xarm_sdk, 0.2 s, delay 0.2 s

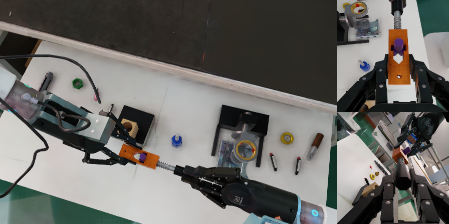R 321 -23 301, 13 99 -4, 57 -4 82, 22. L 341 110 303, -9 -71 -69, -99 13 -1, 32. Camera 232 5 931, 34 7 -94, 20 -98 0
right.set_servo_cartesian([321.4, -23.4, 300.9, 92.8, -34.9, 170.6])
right.set_gripper_position(196)
left.set_servo_cartesian([341.1, 110.0, 303.0, -178.9, -46.1, -98.5])
left.set_gripper_position(287)

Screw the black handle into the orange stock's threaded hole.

right.set_servo_cartesian([321.0, -21.5, 299.5, 92.2, -13.7, 171.5])
right.set_gripper_position(0)
left.set_servo_cartesian([341.1, 110.0, 303.0, -179.0, -46.0, -98.4])
left.set_gripper_position(0)
